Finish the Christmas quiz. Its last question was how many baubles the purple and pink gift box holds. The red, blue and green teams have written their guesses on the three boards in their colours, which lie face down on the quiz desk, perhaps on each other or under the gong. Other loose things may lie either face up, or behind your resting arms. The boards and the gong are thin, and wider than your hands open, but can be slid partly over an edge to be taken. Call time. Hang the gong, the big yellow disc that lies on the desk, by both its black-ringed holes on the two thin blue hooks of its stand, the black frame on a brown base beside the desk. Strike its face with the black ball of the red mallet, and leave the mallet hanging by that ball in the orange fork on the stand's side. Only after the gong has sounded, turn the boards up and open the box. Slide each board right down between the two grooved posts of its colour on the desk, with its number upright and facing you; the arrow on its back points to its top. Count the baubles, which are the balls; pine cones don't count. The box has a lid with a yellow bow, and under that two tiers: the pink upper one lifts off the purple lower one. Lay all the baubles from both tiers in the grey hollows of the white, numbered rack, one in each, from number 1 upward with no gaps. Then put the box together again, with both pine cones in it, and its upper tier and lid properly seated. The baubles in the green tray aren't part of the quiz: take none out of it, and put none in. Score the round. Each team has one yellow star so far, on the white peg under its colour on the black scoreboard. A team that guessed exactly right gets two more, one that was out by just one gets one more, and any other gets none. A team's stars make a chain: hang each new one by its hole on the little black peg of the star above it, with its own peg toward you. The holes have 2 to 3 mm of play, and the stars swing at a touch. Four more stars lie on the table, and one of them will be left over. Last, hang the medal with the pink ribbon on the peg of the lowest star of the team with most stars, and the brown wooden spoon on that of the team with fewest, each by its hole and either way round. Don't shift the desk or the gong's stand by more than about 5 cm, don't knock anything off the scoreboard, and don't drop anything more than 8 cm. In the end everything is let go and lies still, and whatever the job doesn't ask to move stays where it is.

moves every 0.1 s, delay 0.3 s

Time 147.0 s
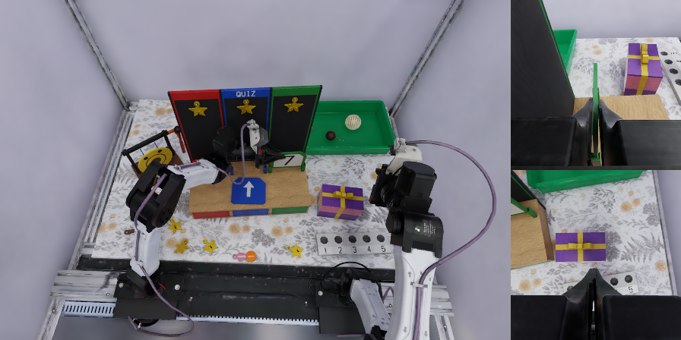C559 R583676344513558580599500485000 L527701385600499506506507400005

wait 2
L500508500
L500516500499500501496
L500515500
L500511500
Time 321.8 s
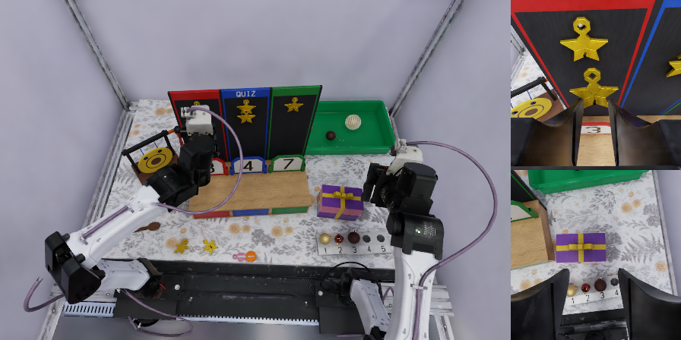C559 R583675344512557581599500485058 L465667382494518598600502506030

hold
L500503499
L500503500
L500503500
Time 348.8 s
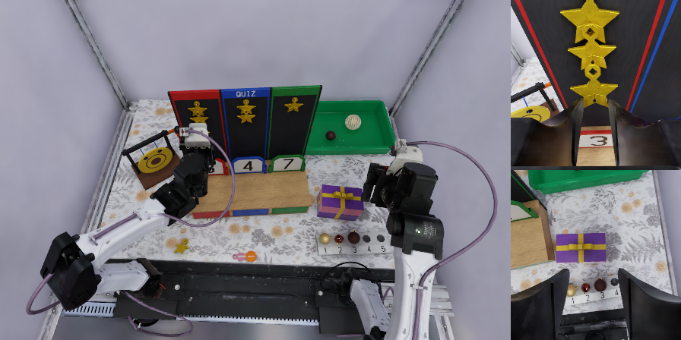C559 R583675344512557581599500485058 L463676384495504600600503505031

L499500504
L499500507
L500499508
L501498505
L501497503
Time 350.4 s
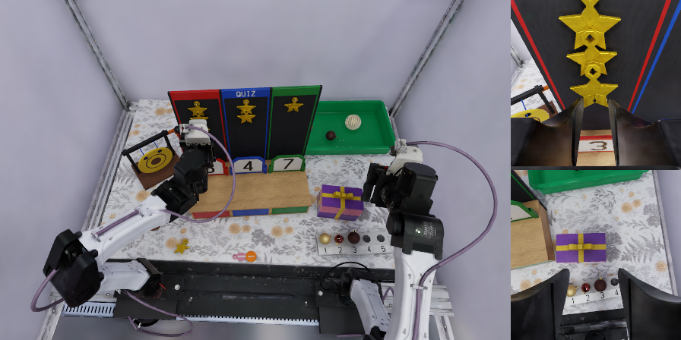C559 R583675344512557581599500485058 L462676387495504600600503505031

L499501502
L499501503
L500502504499500501490
L501502503
L501502502
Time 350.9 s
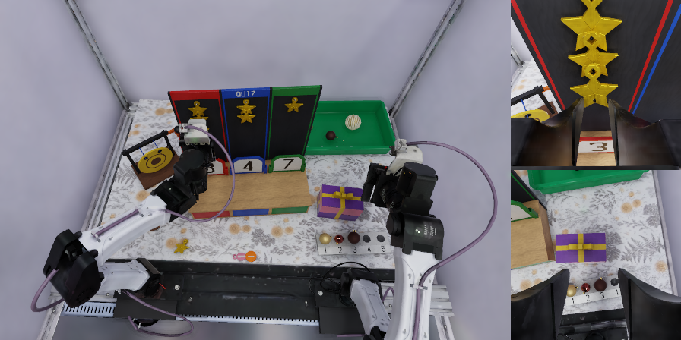C559 R583675344512557581599500485058 L462676387495504600600503505031

L502502501
L501502501
L501502501
L501503501
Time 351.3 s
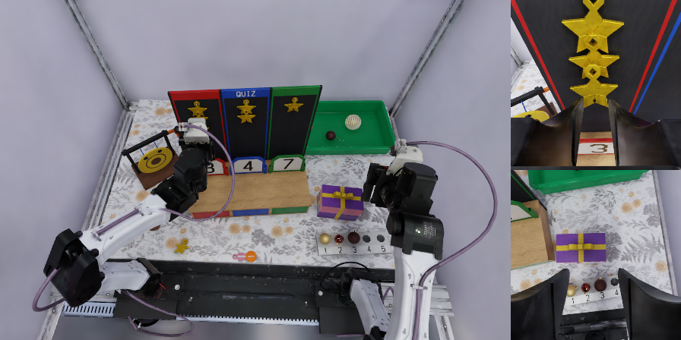C559 R583675344512557581599500485058 L462676388495504600600502505031

L501503501
L500503500
L500502500
hold
hold
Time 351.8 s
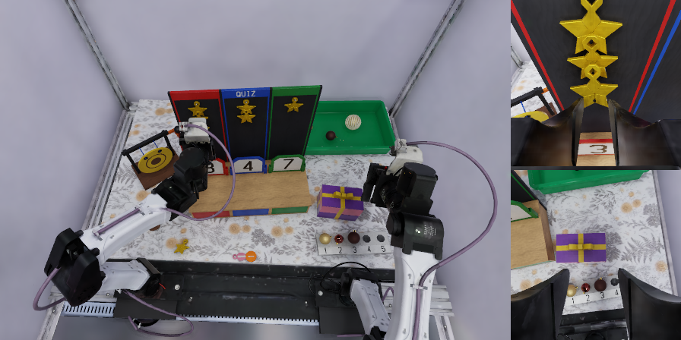C559 R583675344512557581599500485058 L462676388495504600600503505031

hold
hold
L500502501
L499503502
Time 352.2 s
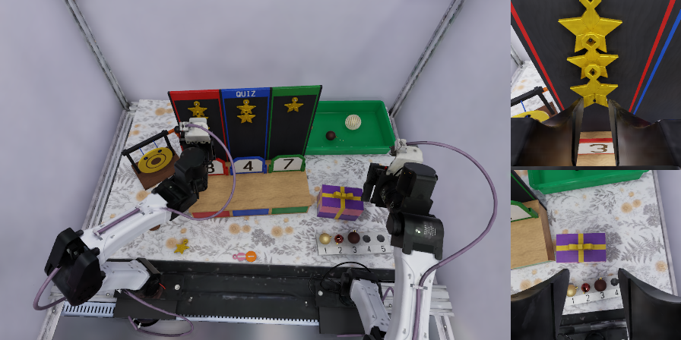C559 R583675344512557581599500485058 L462676388495505600600503505031

L499505504499500500490
L499506505
L500505504
L501502502
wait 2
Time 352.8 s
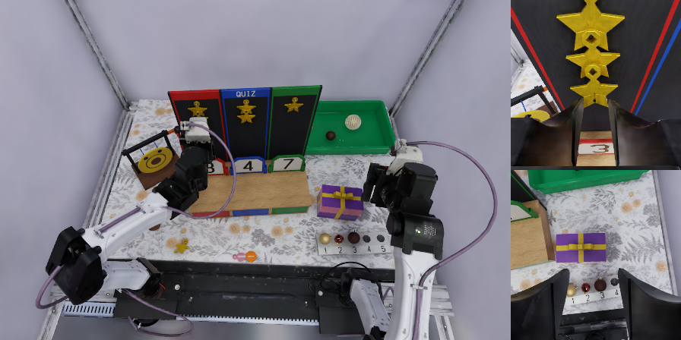C559 R583675344512557581599500485058 L462678389495506600600504505031

L501500500500500500530
L501500500500500499530
L501500500500500500526
hold
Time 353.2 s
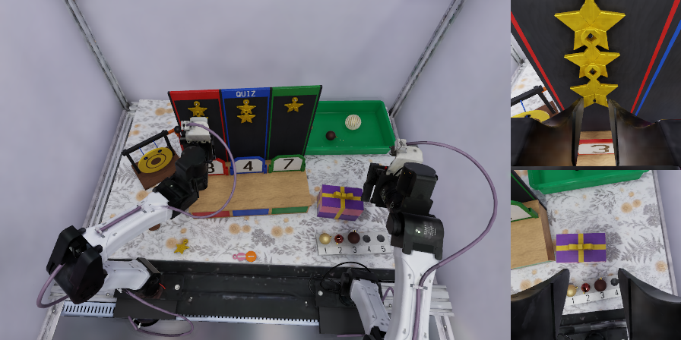C559 R583675344512557581599500485058 L462678389495506600600504505032

hold
hold
hold
hold
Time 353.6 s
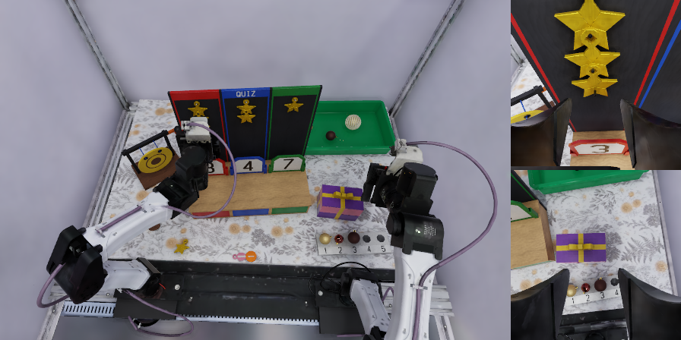C559 R583675344512557581599500485058 L462678389495506600600504505059

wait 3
R489506497498495498500 L500499491
R479512493496490496500 L501499481
R459525486491481492500 L502498471
R447538481487475489500 L499499462
R440546474484471485500 L491505460499496498500
R441548471483471483500 L485513461496492498500
R442549472483473482494 L475523467491486494500
R443549473484473481494 L468531472487481490500
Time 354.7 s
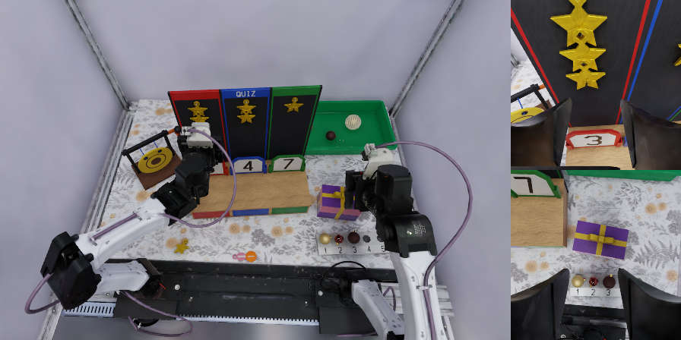C559 R565683341491564576598493517058 L465674381499504600600502501059

R442552475484473480494 L457540473483475485495
R442551475485472480500 L452541471482471481495
R441548476486471482500 L447539469482468477493
R437545477487469484500 L444539466481466476500
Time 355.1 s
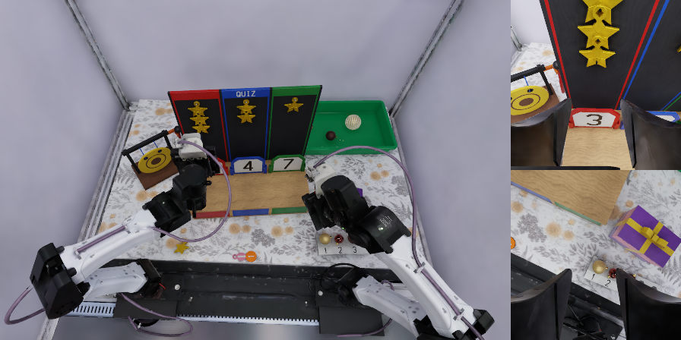C559 R544694334477576561586486550053 L461678374491511599599494510059

R432542477487467487500 L440543465480464477494
R426539476486464489500 L441545463479465478500
R422534477486463491494 L446548461477467478495
R422534476486461491494 L449548459477469477500
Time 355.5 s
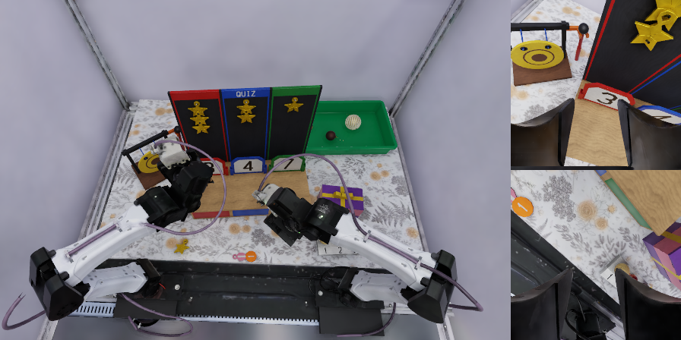C559 R523714326481592534559483579052 L448686367469535588587473541052

R430532476486464492494 L453544459477469476495
R440530476487466492500 L457543459478470475500
R461530481490475494500 L460540459478471474494
R478530485493482496500 L462540459479473473500
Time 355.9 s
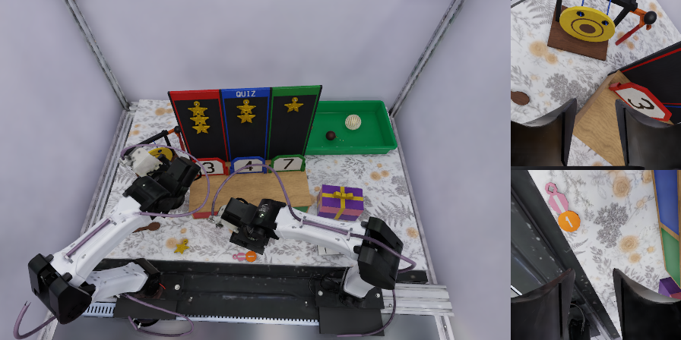C559 R502725322483597516531490595046 L434697361455556569565467569047

R495527489495489496500 L465541457479474473495
R499523492497493498500 L468543456478476473500
R502517494498495498500 L472544456477477472495
R504512493498496498500 L474543457477479471500
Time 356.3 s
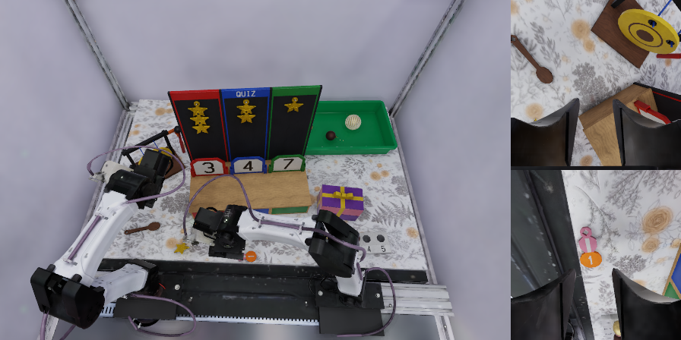C559 R488736318486599504508498600045 L419706354454578543529468590041

R504508493498497498500 L480541461478483473500
R505506493498497497500 L487537463480487475500
R507506493498497497500 L497528469484493480500
R507506493498497496500 L502522473487496484500
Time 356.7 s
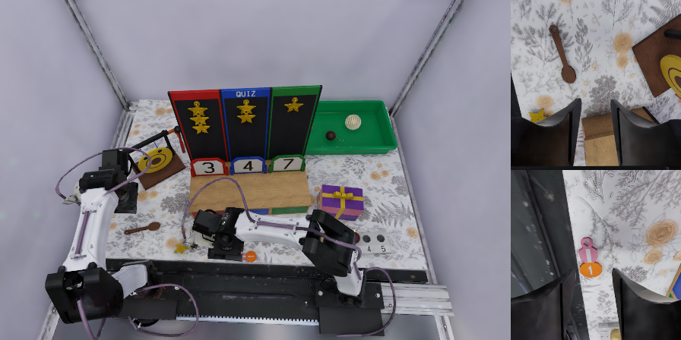C559 R487739318485599503505498600045 L405715347467593516491479597036

R507506494498498496500 L507516477490500489500
R505504495498498497500 L509512480491502492500
R505502496 L510509481492503494500
R505500497 L510509482492503495500
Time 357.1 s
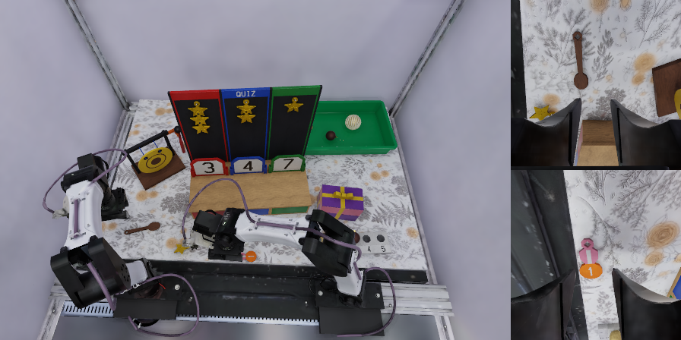C559 R487740318485599502504498600045 L399721343481598503475492597036

R504500498 L509509481492503496500
R503499499 L509509481492502496500
R502499499 L508508483493502496500
L505505488495501497500
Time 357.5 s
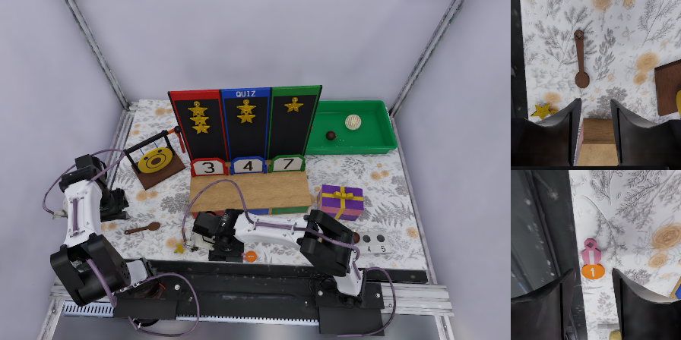C559 R488741317487599501503500600045 L399722342483599503476493597036

L502502494497501499500
L501501498
hold
hold
